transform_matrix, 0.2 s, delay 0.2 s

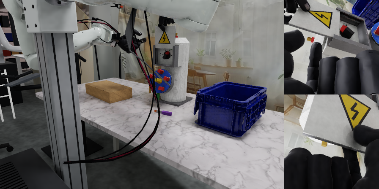R 553 -21 402, 0 46 -89, -100 -5 -3, 5, tips -6 -151 190, 1 -152 179, -30 -138 94, -13 -136 83, 2 -128 80. L 512 82 367, 22 -83 50, 65 -25 -71, 20, tips -30 153 183, -20 169 179, -29 139 86, -18 136 76, 1 130 70. Camera -291 -662 371, 70 65 -29, 68 -73 0
right matrix: 0.061 -0.998 0.005 0.553 -0.887 -0.052 0.458 -0.021 -0.457 -0.032 -0.889 0.402; gripper: 0.005; thumb: -0.006 -0.151 0.190; index: 0.001 -0.152 0.179; middle: -0.030 -0.138 0.094; ring: -0.013 -0.136 0.083; little: 0.002 -0.128 0.080
left matrix: -0.722 0.655 0.224 0.512 -0.490 -0.254 -0.834 0.082 -0.489 -0.712 0.504 0.367; gripper: 0.020; thumb: -0.030 0.153 0.183; index: -0.020 0.169 0.179; middle: -0.029 0.139 0.086; ring: -0.018 0.136 0.076; little: 0.001 0.130 0.070

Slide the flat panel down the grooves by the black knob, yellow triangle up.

right matrix: 0.060 -0.998 0.004 0.552 -0.887 -0.051 0.458 -0.022 -0.457 -0.031 -0.889 0.392; gripper: 0.000; thumb: -0.006 -0.150 0.190; index: 0.001 -0.153 0.180
left matrix: -0.722 0.655 0.224 0.512 -0.489 -0.254 -0.834 0.082 -0.489 -0.712 0.504 0.367; gripper: 0.023; index: -0.019 0.169 0.178
